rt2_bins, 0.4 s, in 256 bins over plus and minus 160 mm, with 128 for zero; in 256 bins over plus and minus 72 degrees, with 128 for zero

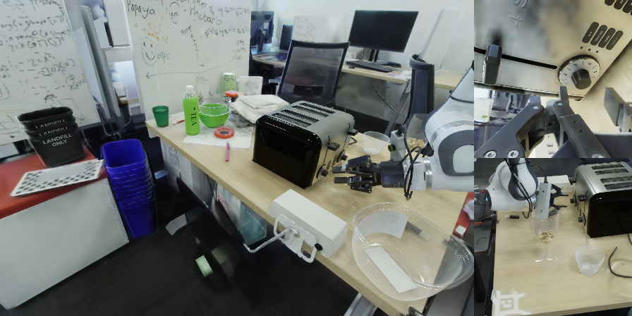R 500 -87 57, 84 42 -33, -17 -39 -91, 42. Camera 263 514 468, 65 -54 -54, -63 -78 3

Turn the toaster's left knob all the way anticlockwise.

0 137 130 125 128 128 128 135
